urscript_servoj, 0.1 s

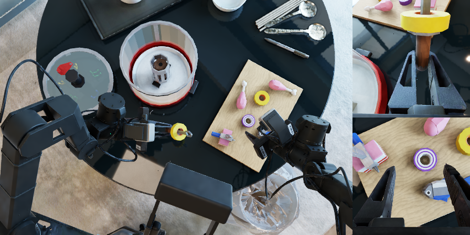R joints 15 102 -63 -10 21 -39, 425 -152 80, 35 57 -74, 84 -54 -2, 55. L joints -24 107 -28 -68 -36 48, 332 76 100, 34 -85 -39, -94 -28 -21, 15. Camera 239 19 960, 15 6 -99, 34 -94 0
servoj([0.2702, 1.7848, -1.0954, -0.1719, 0.3724, -0.6872]) # right
rq_move(116) # right
servoj([-0.4116, 1.8752, -0.4861, -1.1889, -0.6313, 0.8319]) # left
rq_move(218) # left

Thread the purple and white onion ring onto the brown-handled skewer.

servoj([0.2543, 1.8093, -1.1022, -0.1839, 0.3678, -0.6972]) # right
rq_move(113) # right
servoj([-0.4115, 1.8674, -0.4862, -1.1906, -0.6282, 0.8365]) # left
rq_move(255) # left
